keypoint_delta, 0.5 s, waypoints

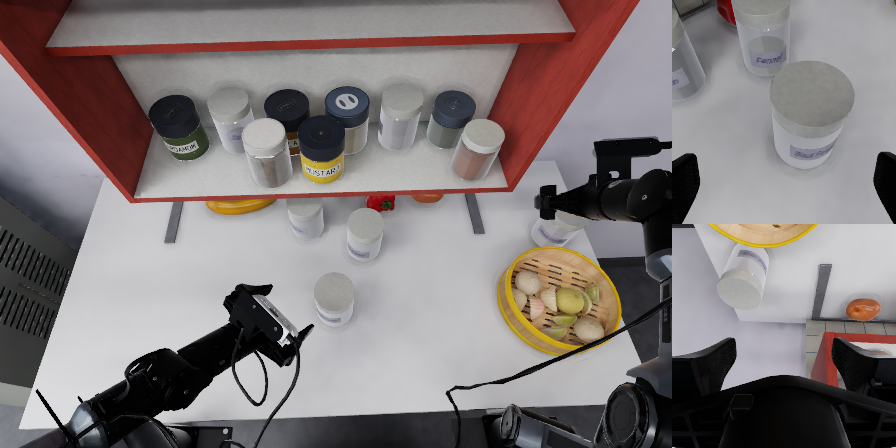R 402 553 372, 8 82 56, -100 8 2, 98. L -95 644 206, 56 59 58, 72 0 -69, 98. Camera 803, -1 86 51, 100 1 0

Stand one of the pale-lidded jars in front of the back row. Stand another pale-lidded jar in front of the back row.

R654580491418500553427481455 L521537504509495487511497502
